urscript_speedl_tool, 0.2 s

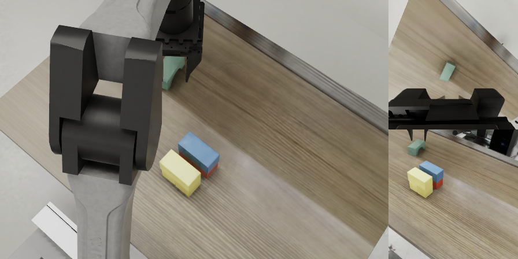R -32 669 414, 1 100 4, 100 0 -5, 36. Camera 750, 0 90 43, 100 0 0

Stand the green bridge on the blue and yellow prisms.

speedl(in_tool([0.128, -0.042, 0.022, 0.02, 0.09, 0.85]), a=5)
rq_move(129)
